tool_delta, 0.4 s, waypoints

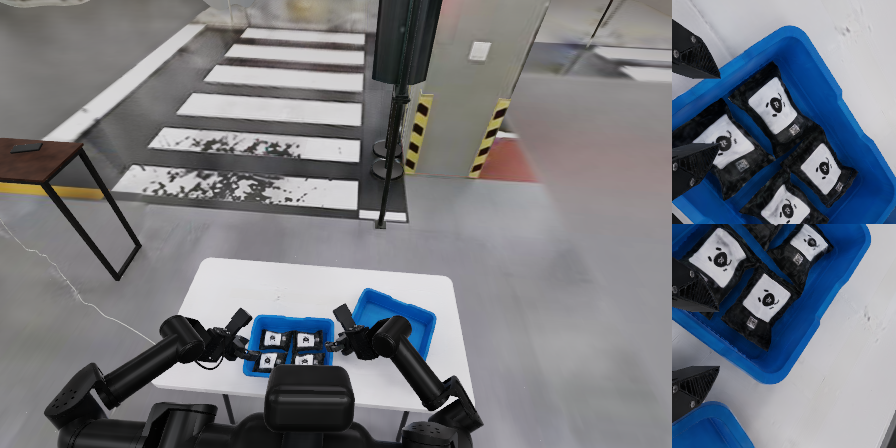R 25 1177 541, -37 84 40, 80 7 59, 53. L -274 1182 511, 33 88 34, 74 -2 -67, 61. Camera 1293, 2 72 69, 100 -3 0

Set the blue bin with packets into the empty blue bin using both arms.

R517514513480504548499 L459512479515507450494
